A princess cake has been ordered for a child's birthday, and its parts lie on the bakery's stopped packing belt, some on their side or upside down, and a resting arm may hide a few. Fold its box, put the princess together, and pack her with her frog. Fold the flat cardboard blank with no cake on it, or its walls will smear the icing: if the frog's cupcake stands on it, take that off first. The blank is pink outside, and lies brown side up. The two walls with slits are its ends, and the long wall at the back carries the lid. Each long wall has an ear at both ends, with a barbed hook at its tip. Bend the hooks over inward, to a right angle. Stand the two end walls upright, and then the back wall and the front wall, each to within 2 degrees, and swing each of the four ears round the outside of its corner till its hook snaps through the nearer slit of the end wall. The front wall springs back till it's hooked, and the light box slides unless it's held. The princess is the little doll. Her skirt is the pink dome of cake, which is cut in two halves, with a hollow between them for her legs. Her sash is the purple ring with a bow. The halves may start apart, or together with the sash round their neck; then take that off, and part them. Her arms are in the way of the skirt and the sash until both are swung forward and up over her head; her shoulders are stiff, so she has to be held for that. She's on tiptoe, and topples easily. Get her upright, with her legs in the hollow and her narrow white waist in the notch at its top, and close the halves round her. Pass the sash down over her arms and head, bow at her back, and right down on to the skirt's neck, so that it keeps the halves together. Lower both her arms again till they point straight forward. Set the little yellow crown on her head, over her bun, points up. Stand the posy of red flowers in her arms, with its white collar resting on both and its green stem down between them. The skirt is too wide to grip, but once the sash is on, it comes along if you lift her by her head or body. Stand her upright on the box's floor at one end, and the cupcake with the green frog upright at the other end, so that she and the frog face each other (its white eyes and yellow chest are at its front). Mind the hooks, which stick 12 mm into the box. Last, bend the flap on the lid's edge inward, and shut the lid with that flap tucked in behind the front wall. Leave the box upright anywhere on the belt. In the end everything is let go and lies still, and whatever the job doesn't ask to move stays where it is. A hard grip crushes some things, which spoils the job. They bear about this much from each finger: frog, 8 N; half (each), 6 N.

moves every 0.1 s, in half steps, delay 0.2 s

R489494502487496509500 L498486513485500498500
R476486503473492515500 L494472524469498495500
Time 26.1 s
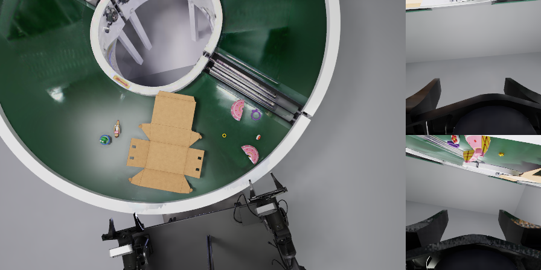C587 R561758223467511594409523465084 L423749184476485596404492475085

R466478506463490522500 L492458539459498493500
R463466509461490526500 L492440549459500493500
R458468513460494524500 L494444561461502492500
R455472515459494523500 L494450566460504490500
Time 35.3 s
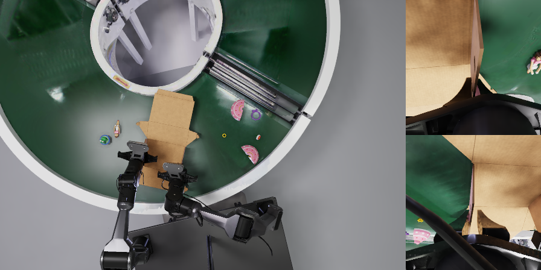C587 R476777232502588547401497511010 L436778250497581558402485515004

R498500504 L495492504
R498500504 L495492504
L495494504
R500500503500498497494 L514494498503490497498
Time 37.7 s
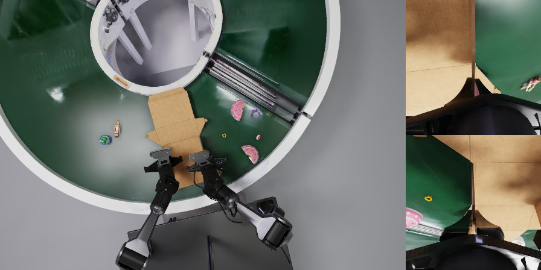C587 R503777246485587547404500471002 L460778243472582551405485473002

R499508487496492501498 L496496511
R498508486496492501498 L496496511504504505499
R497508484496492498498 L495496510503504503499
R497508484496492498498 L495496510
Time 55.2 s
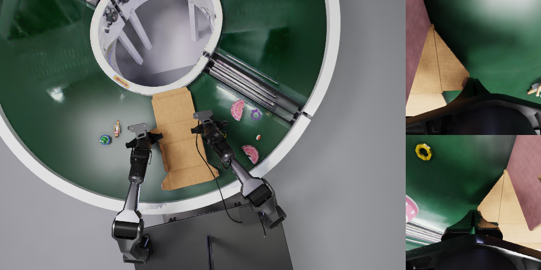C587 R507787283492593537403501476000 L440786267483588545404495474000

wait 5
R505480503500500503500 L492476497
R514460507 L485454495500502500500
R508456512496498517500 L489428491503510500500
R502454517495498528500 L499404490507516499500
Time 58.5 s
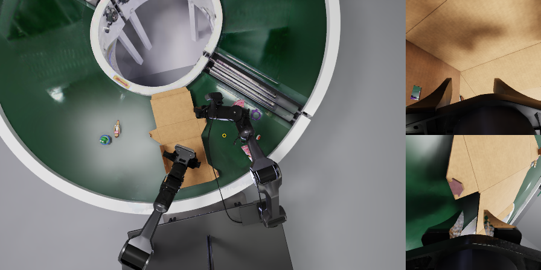C587 R495784295428567517431431477033 L486780247519577561406495534056

R492464499498500515500 L505540512505500496500
R493464498498500515500 L505530512506500495500
R492466497498500515500 L505522512506500495500
R493470498498500513500 L503518513505498496500
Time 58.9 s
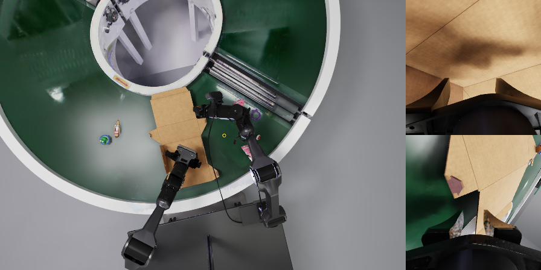C587 R494784296426565517433429477033 L487789247520577561407495537060

R496476498498500510500 L505514512
R496482498500500506500 L504512510
R497486500 L504512510
R498490501 L502512511
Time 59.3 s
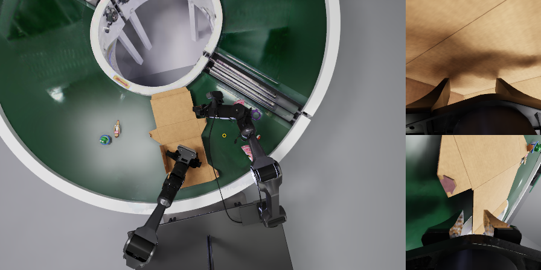C587 R494782295423562516436426479033 L487793247520576561407495536060

R500494500 L499514508
L500514506
L498514504
L497512503
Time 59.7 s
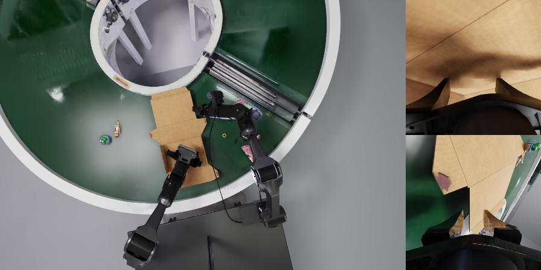C587 R493780296422561516437425478033 L488794248521575563407496536060

L497512503
L497514503
L497514503
L497512503
L496512501
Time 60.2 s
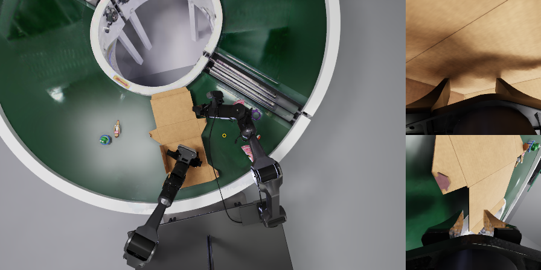C587 R493780295422561516437425478033 L488794248521574564407496536060

L496512501
L496512498
L497510497
L497510497
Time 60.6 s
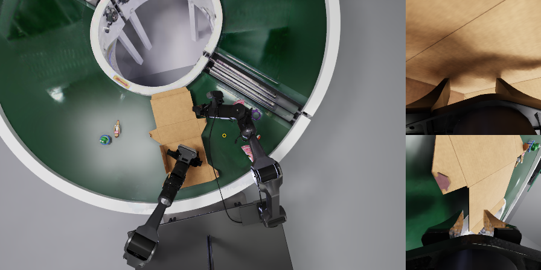C587 R493780295422561516437425478033 L488794249522574564407496536060

L497510497
L497510497
L497510497
L497510497
L497510497
L497510497
L497510497
R489510502 L497510497
R477520504 L497510497
R468526506 L497510497
R460538506 L499510496
R458540507 L499510496
R458540510 L497510497
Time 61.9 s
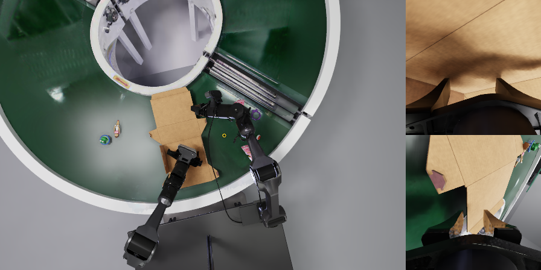C587 R491781296422560516438425477033 L488794249522573564407496536060

R471528509 L497510497
R482518507 L497510497
R488490495507498502500 L497510497
R485468486515492502500 L497510497
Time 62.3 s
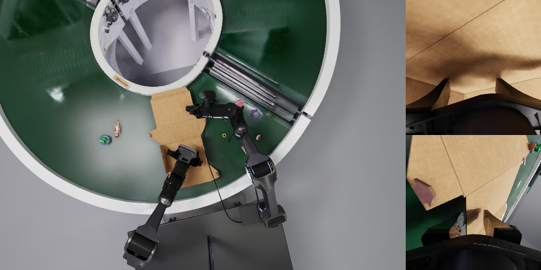C587 R486785296422561514438425478033 L488794249522573564407496536060

R490450474528486505500 L497510497
R495440464538480507500 L497510497
R497436454543476510500 L499510496
R499436448545474512500 L499510496
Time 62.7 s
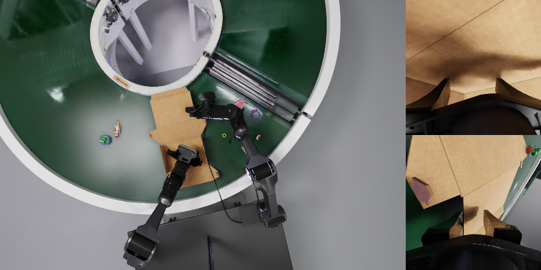C587 R486782295421559516440427469033 L488794249522573564407496536060

R500440439545474512500 L497510497
R499444435545472512500 L497510497
R501452431543472510500 L497508497
R501458425543470510500 L497510497
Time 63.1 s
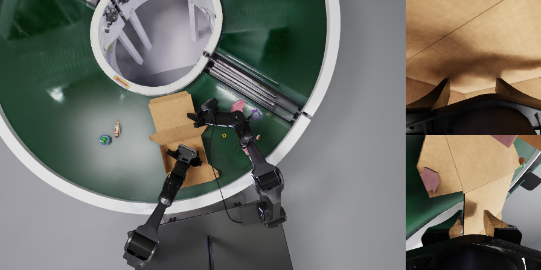C587 R488772288416551519448434445033 L488794249522573564407496536060

R501464416543470510500 L497510497
R502468414542468511500 L499510496
R496478432528474510500 L499510496
R493486434522476510500 L499510496
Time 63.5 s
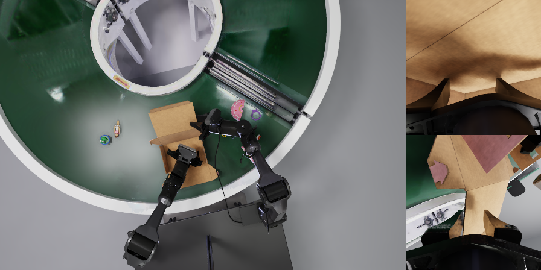C587 R491766279413544521457450425033 L488794249522573564407496536060

R492490433519476510500 L496510495
R492490430519474510500 L496508495
R489494438514476509500 L497510497
R485496449505480509500 L497510497
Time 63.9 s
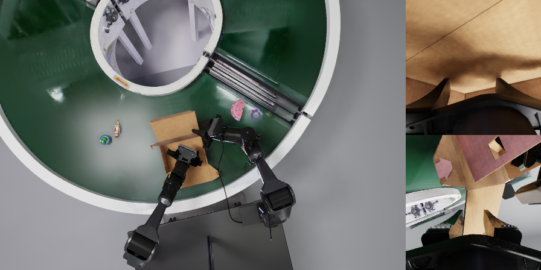C587 R493764273411540521463462415033 L488794249522573564407496536060

R483498459499482508500 L499510496
R481498463497484508500 L497510497
R481498463494484508500 L497508497
R481500472491486508500 L497510497
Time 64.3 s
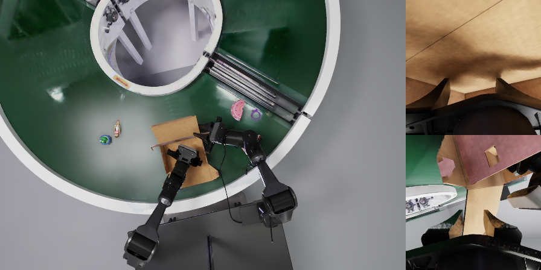C587 R494763270410538520466468411033 L488794249522573564407496536060

R479500479488488508500 L499510496
R482502489487492506500 L499510496
R482504495487492506500 L496510495
R483508499486494505500 L496508495
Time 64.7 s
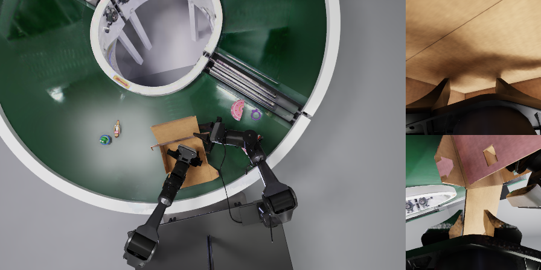C587 R494762270410538520467466412033 L488794249522573565407496536060

R484516500486496502500 L496510495
R487520498486496499500 L498510494
R490522495489494499500 L498510494
R493522495492494499500 L498510494
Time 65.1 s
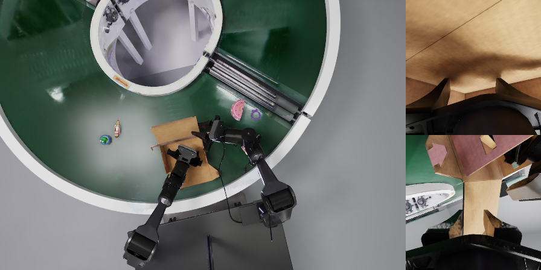C587 R492761271409536518468463413033 L488794249522573565407496536060

R493522492492494499500 L496510495
R493522492492496499500 L496510495
R493522492492496499500 L496510495
R493522492493496501500 L498508494
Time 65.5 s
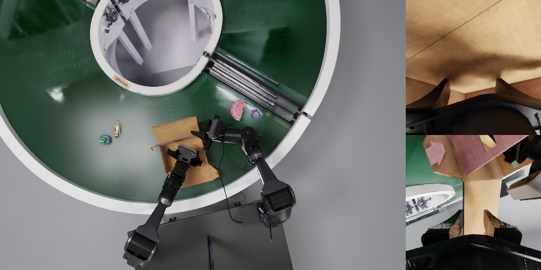C587 R491761271409537518468462413033 L488794249522573565407496536060

R496518493494496500500 L498510494
R498510494 L498510494
R499504496 L496510495
L496510495
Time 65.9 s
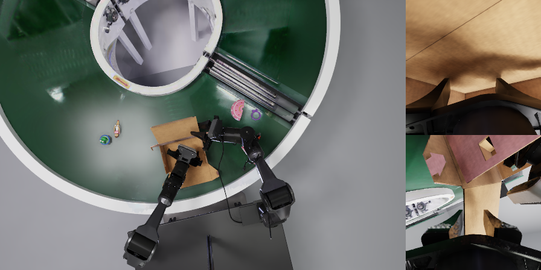C587 R491763271408537516469459414033 L488794249522573565407496536060

L496510495
L498510494
L498510494
R519494497 L498480494
R537488494 L496450495
R543486494 L495442494
R541486496501506492500 L498416494
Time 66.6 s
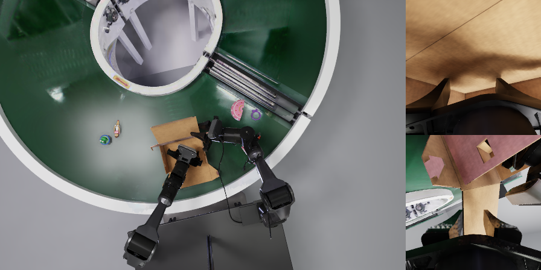C587 R491763270408537514470459414033 L488794249521574564407496536060

R533490495503510482500 L501386502505496496500
R526494496503510482500 L504382507509494495500
R521504500504514478508 L500374500509486492500
R513514499505516475508 L492376488506480492500
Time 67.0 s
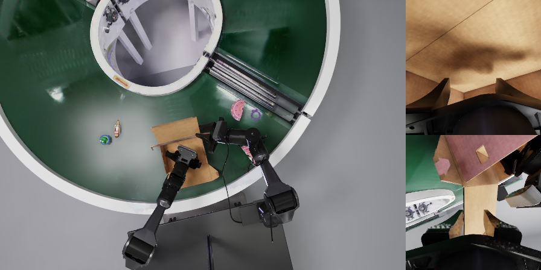C587 R497761269410541515467460414033 L487788246518579559407495536060

R510518499505518472505 L488376484505476493500
R508520503505518472509 L481380472505476493492
R507520508505518472508 L471386461506474495492
R506520510506520471500 L465392454505474496495
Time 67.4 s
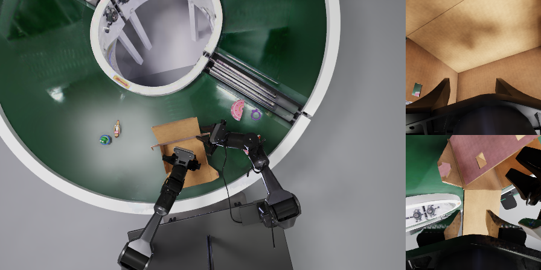C587 R497762267417552520459466415043 L485776244513580559403496526059

R509514513507518478500 L473416466505480496500
R507508518510518481508 L458434467503480497495
R508508522511518480508 L441442469503480497495
R507508523513520475505 L426442464502476499500
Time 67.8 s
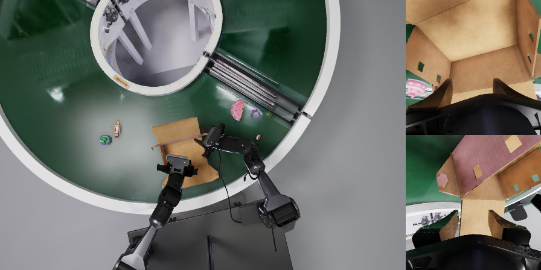C587 R497765265425562523451471417051 L480764238506580560401498513052

R508502525513518481500 L441450475503480500500
R508496530515518481508 L430464487503478500495
R506494534518520481508 L418476494503478500495
R505494536520520480500 L404484496500474500500
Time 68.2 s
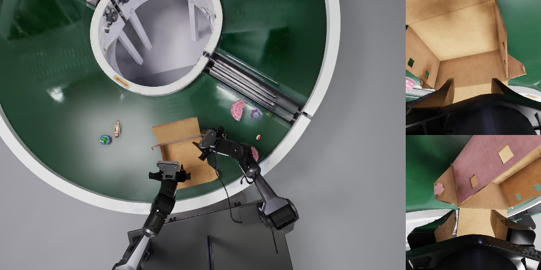C587 R496769262433570524446476419059 L473760232500581558400498503047

R506490537519518486500 L426482498501480502500
R504486539522518486508 L450500519501480502495
R503486540524518482508 L463518540502476499495
R500488540525518483500 L467526547502476499500
